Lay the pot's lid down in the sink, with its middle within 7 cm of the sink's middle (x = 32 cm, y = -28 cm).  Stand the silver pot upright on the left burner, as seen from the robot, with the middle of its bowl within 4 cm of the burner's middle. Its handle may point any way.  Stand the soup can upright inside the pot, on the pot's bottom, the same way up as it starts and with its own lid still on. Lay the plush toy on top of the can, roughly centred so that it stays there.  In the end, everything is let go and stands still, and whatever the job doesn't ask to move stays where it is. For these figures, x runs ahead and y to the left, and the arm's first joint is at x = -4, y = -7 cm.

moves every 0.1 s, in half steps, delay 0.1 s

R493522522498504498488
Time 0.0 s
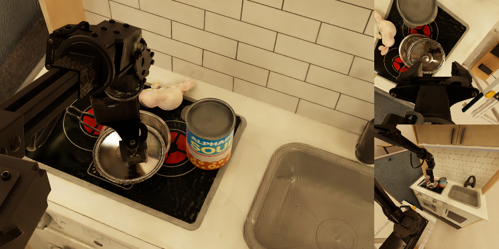C556 R484632333498600504515504401051

R484544543496504498487
R484558543498504498492
R482562531496502496500
R489540517
R493516510
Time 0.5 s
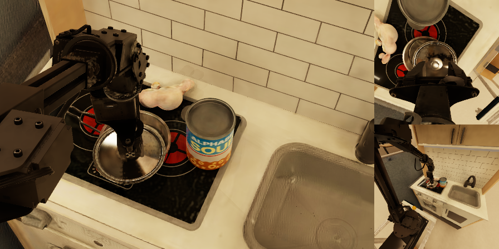C556 R483642339500600501508501400038

R498502506
R498500506
R500500508
R498502506
R498500504
hold
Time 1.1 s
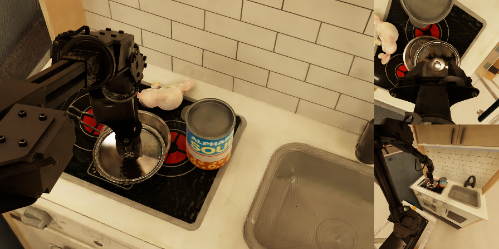C556 R482643340501600501509501400038

hold
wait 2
R499520488496500502500
R493540478492500502500
R489544479492502504500
R485540485494502506500
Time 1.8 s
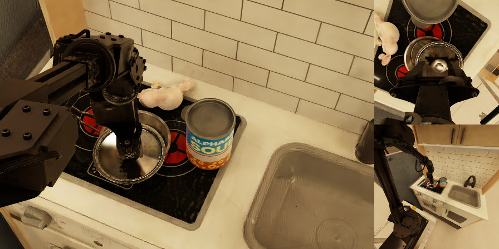C556 R482646341501600502509502400038

R488524491496502504492
R495512490496502504492
R497508490496502504484
R495508490496502502484
R497510490496502502484
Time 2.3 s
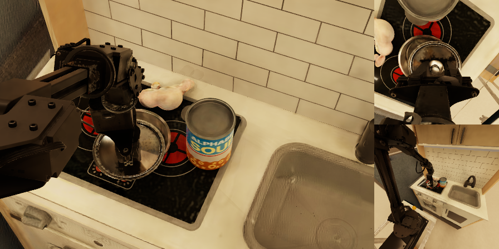C556 R481649340501600502510502400023

R495508490496502502488
R496508492498502502489
R496506492498500502493
R496506494498502502493
R500480506502500500493
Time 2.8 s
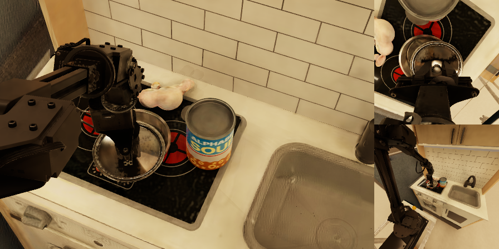C556 R481649340501600502510502400016

R503454520508498498490
R507452516508500498490
R511454511506502498490
R511464511506502498490
R509474511
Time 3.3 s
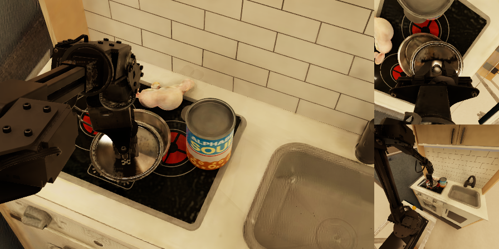C556 R481646339500600500509500400016

R505480510
R505480510
R505480512506498498490
R505480512506500498490
R503484510
R502488506
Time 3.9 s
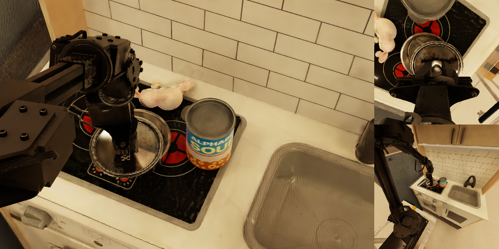C556 R481645340500600502509502400016

R502494502
hold
hold
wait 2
R502476502
R502456500500502500490
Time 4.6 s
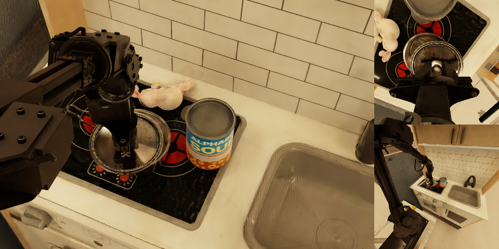C556 R481643340500600502510502400016

R530436494502506500490
R555428485502510500490
R596446471502514498490
R622468464502514496490
R633500455498518500490
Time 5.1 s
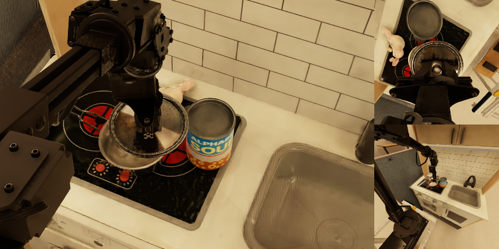C556 R492630337500600503504503400016

R633518453496518500490
R631530455496518500490
R629540455496518500490
R620554458498518500490
R614568458498518500490
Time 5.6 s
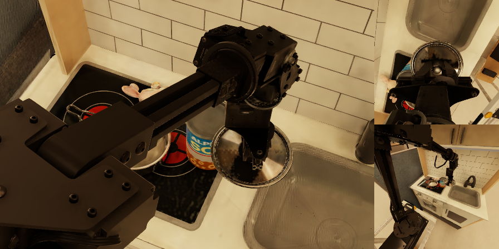C556 R522633328501600502492502400016

R596592461498516502490
R584608466498514502490
R560622473498512500490
R541630478498510500490
R519614483496512502490
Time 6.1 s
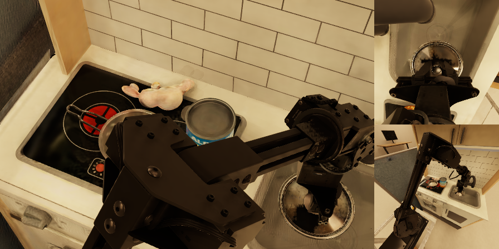C556 R542655322501600502480502402016

R509598490498514502490
R502568494498508500490
R502546496
R502524496
R502512498
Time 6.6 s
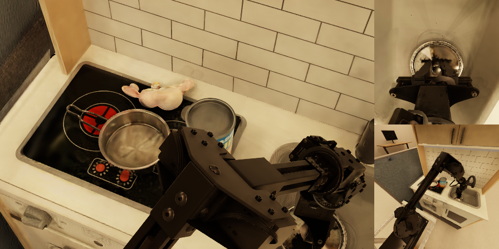C556 R543672320500600500476500403016

R504506498
R504506500
R504506498
R502506498
hold
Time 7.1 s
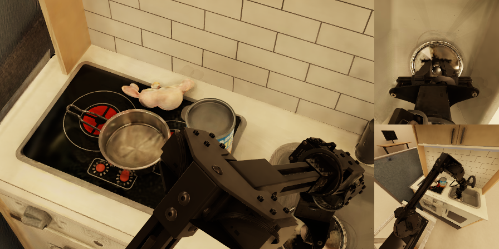C556 R544673320501600500476500403016

hold
hold
R500500500500500500527
R502500500500500500527
R500500500500500500519
hold
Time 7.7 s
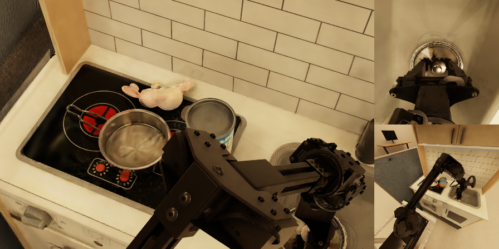C556 R544673320501600500475501403040

R492476494498500504500
R485450489496500504500
R466418496500502504500
R451388509506502504500
R419398510508502500500
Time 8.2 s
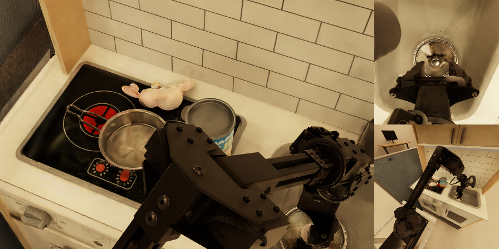C556 R543662319502600501474501403041

R398416505508504498500
R372444503
R365460507506498498500
R359474508506500500500
R359476512506498500500
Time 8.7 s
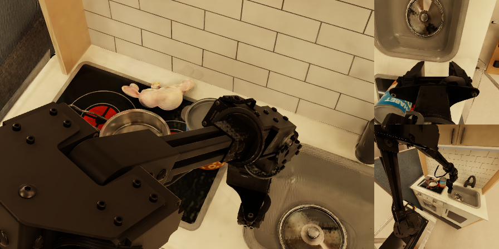C556 R514647319502600504468505405041

R362478527506496500500
R364478539506496500500
R379486562506494496500
R394494574506490494500
R425514556504490496500
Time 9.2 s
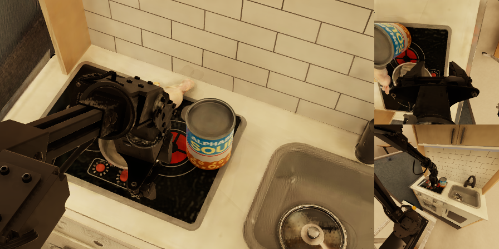C556 R488643329503600509465509407041

R452530531502492498500
R476526507
R490510501
R496500500
hold
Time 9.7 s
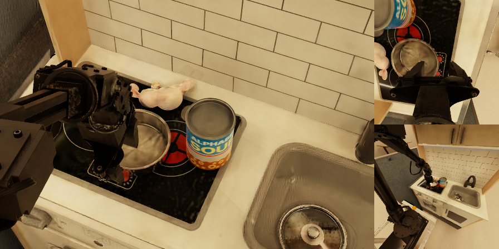C556 R479646335504599511469511406041

R497522490496500500500
R495546478492500502500
R495552480492500504500
R493548488496500506500
R494528492498500504460
R495514490496500502460
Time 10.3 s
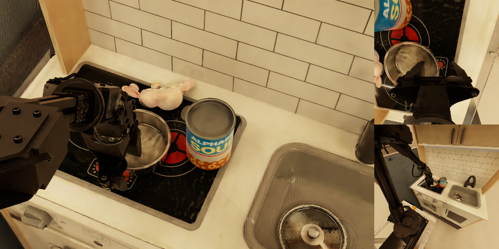C556 R480654335504599511468512406034

R496504492498500502473
R496504492498500502493
R496504492498500502494
R494504492496500502494
R496504492498500500494
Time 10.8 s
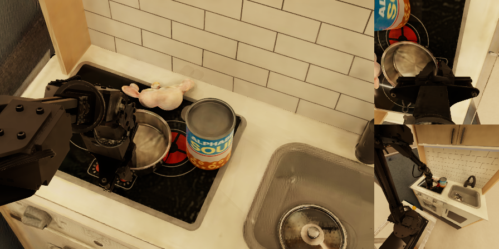C556 R480654335504599511468512406007

R506476504502498498494
R515448517506498496494
R513460517506498496494
R507474512506498496494
R501488510
R504490508
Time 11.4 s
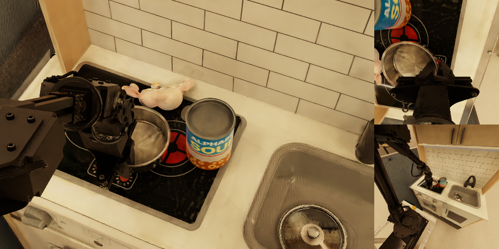C556 R479652334503599511468511406007

R504490508
R504490508
R502490508
R502494506
R502496504
hold
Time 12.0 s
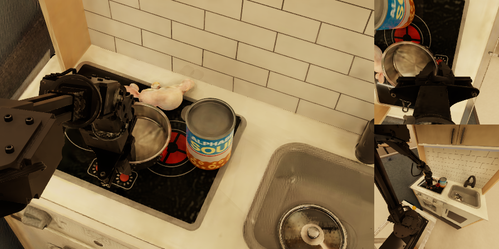C556 R480651335504599512469512406007

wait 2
R482504507498500500494
R463508514496500502494
R442506531
R423502546
R426514542
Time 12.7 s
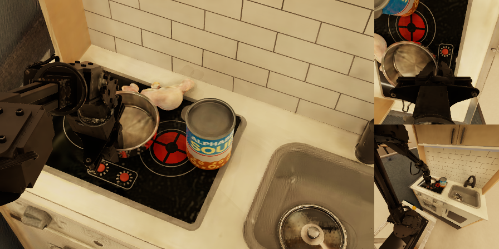C556 R474649340504599512467513406007

R436524533
R463532518
R486534507500498500494
R496524500
R498512500
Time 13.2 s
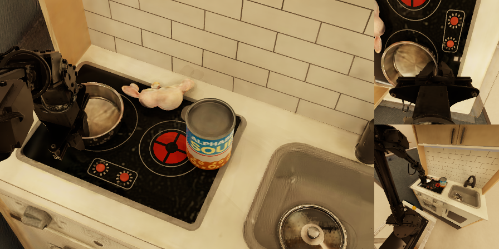C556 R463654346503599511470511405007

R500508498
R500506498
R500508496
R500506498
R500506496
hold
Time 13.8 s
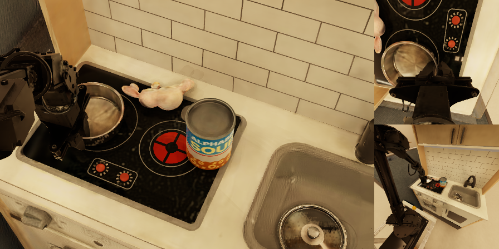C556 R463654347503599512470512405007

R502504498
hold
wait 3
R500500500500500500534
R500498500500498502534
R500500500500500502525
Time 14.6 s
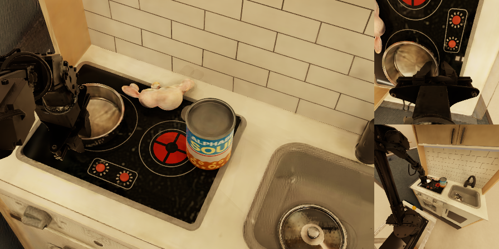C556 R463654347503599512470513406024

R500500500500500500506
R502470500500500500500
R506444502502502502500
R526426501498502500500
R544414504494500500500
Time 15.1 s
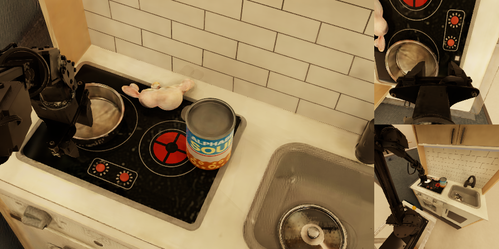C556 R463650346503599511470511405039

R584424510492498498500
R615438514492496494500
R624462509488498493500
R618478506486500495500
R586498501488502499500
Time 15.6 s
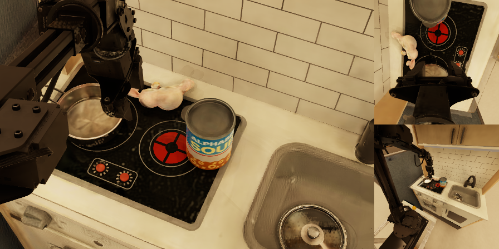C556 R484634349507600505475507404039

R558510499492502500500
R528508498
R510502499
hold
hold
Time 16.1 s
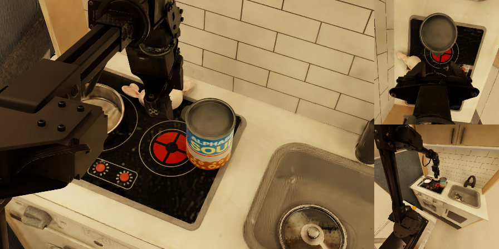C556 R494635349508600501473503404039

R501524490496498502500
R499550484494498502500
R503554484494498502500
R509548484494500502500
R517528487
R523514487
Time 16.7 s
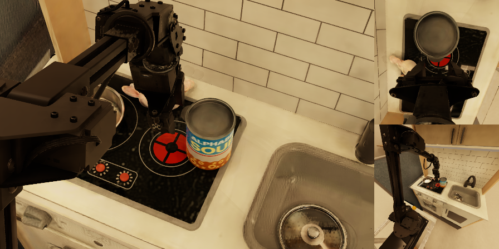C556 R495642348507600499474501403039

R517506491498500500495
R506506492498500502495
R502506494498498502492
R500506496498498500492
R500504496498500500492
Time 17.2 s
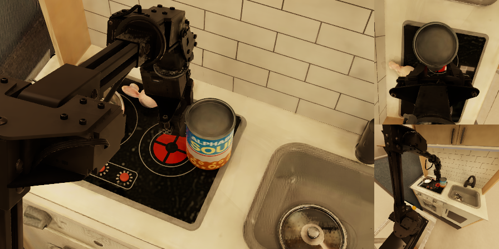C556 R498643347507600498474500403031

R500506496498500500492
R498506496498500502492
R500502498500500500492
R500502498500500500495
R500502498500500500495
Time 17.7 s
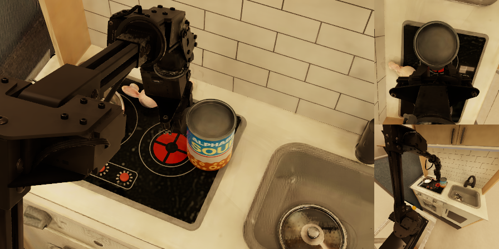C556 R498643347507600498474500403024

R504476508504500498506
R505448518508500496500
R505446516508500496500
R504456508
R504466508
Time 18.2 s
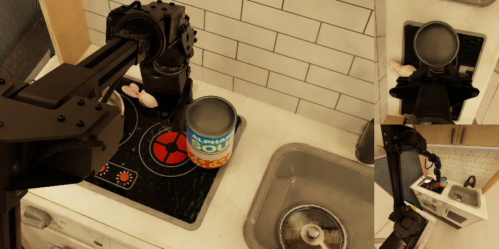C556 R498641347507600498474500403024

R502478506
R502484506
R502486506
R502488506
R502492502
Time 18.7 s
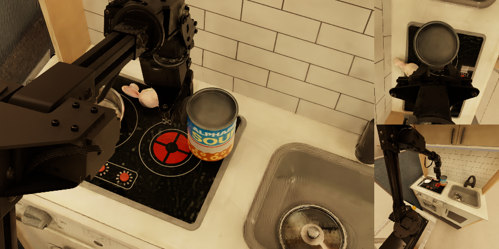C556 R498638348508600500474502403024

R500496502
hold
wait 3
R476496507
R453490514
R421480524
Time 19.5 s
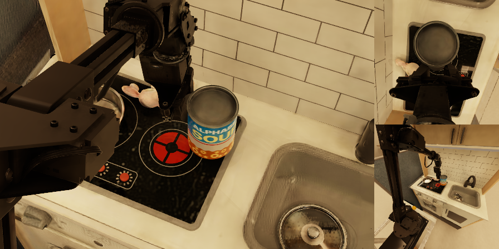C556 R498637348508600500473502404024

R394470532
R378478536498492500500
R374488535496492500500
R370498535498494502500
R368506533498496504500
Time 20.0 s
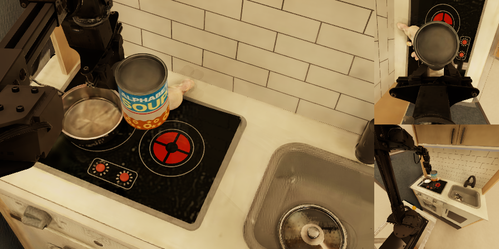C556 R471629357509600501473503404024

R399528523500496504500
R429544516
R464560502
R484570495496500502500
R496558492
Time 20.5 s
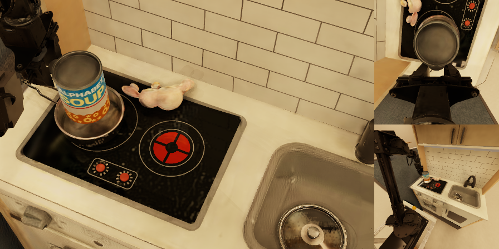C556 R455636361509600501477503403024

R496550492
R496532494
R494518496
R494512496
R496512496
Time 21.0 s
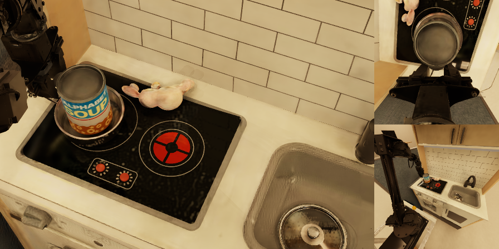C556 R455641360509600500476502403024

R496510496
R496512496
R496508496
R498506498
hold
hold
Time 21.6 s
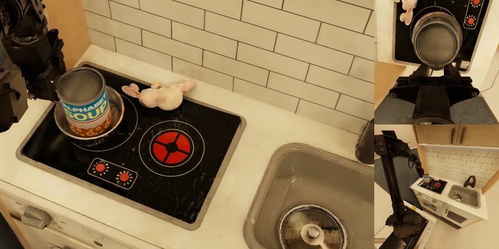C556 R455643360508600499476501403024

R500502502500500500527
R498502502500500502527
R499492512504500502517
R497484520508498500500
R485476515
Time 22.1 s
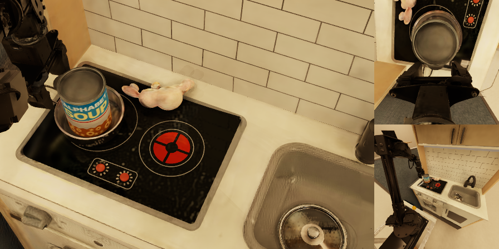C556 R455643360507600499476501403050

R475470509500498500500
R493440510500494496500
R513412511504488492500
R551424513507480490500
R581440516507474488500
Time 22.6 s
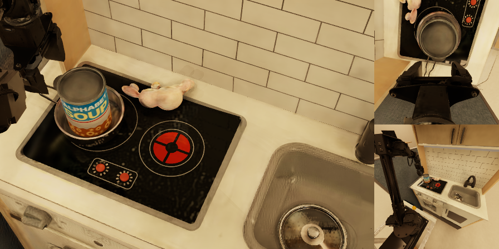C556 R455634362508600500479502402050

R605478516501472486500
R629506517499472484500
R633520519501470484500
R629524521503470484500
R612550506499472486500
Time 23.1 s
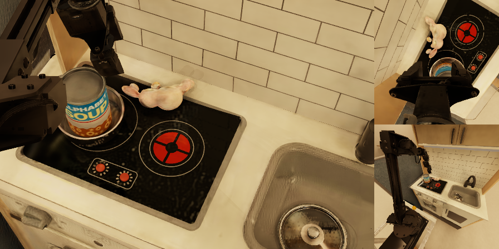C556 R479632365519598505510503401050

R593574493493474488500
R556564493495480490500
R528556492494486494500
R512528497496492496500
R506506500
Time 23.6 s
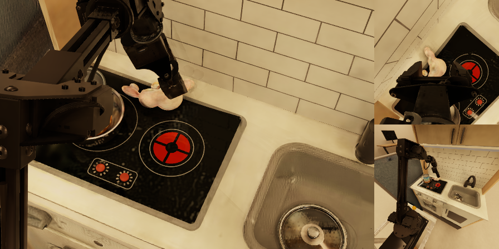C556 R496645366526596509526502404050

hold
hold
hold
R504518500498496498500
R502542498
R494554502
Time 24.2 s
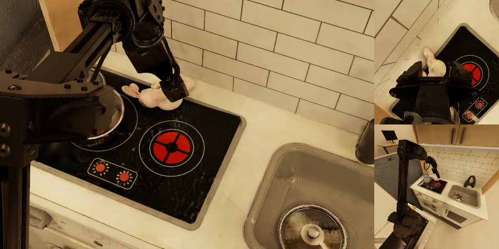C556 R496647367526596509528501404050

R484554499500498500500
R488532499500498500494
R494512500498498500494
R496502502500498498488
R498498502500500498488
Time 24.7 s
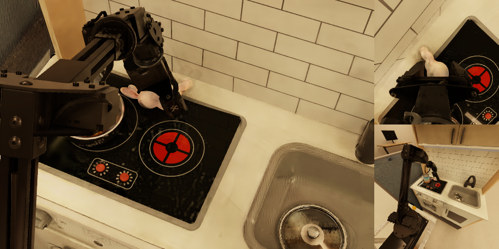C556 R495655366526596508529500404043

R498500500500500500488
R498498502500500500488
R498500502500500500488
R498500500500500500488
R498500500500500500494
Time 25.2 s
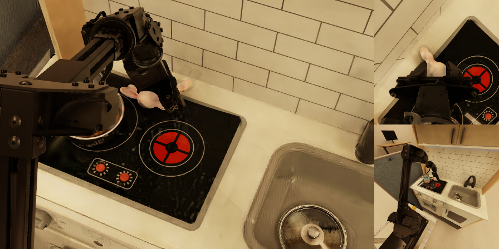C556 R495655366527596508529500404031

R500498500500500500494
R504466506504502498494
R503432512508504496504
R506430508506502500500
R508434502
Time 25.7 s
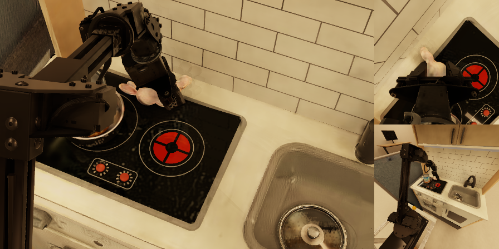C556 R495652366527596508528500404031

R508458504
R506480504
R502490502
R502492502
R502492502
R502492502
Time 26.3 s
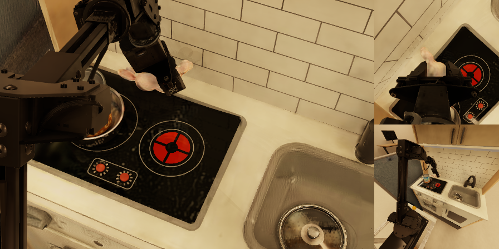C556 R495646367528596510529501404031

R502494500
R500494502
R500496502
hold
hold
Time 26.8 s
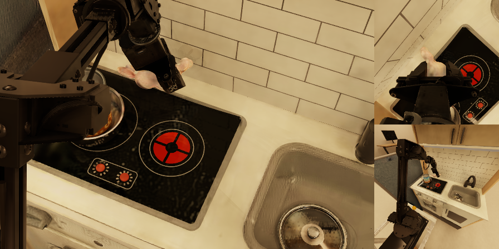C556 R495645367528596510529502404030

hold
R492478500498498500500
R484456501
R456438490
R435428473500500502500
R404444463
R382470458
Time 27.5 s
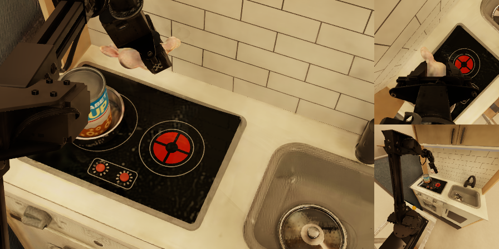C556 R489631365528595511529503404030

R398502462498498502500
R419522472
R461540484496496498500
R488548491494494496500
R504534496
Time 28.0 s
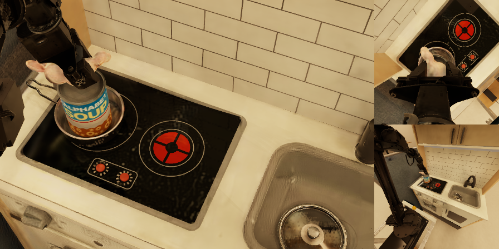C556 R468631358526596510531501405030

R504522494
R502514496
R502512496
R502510498
R504510498
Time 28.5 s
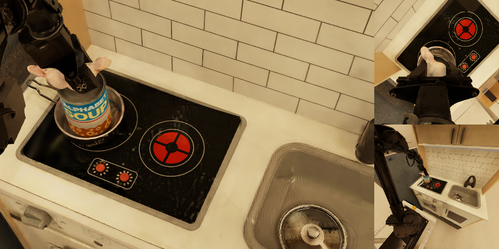C556 R468634358526596509532501405030

R502508498
R502506498
hold
hold
hold
